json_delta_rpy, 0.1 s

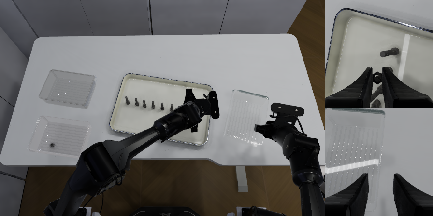R 279 -356 121, 56 -12 -82, -21 -98 0, 29. L 369 -107 73, 50 -18 -85, -86 -14 -48, 12. Camera -14 -14 869, 44 2 -90, 1 -100 -2

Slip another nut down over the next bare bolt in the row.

{"right": {"grip": 0.30}, "left": {"position": {"x": 0.0, "y": -0.5, "z": 0.2}, "grip": 0.00}}
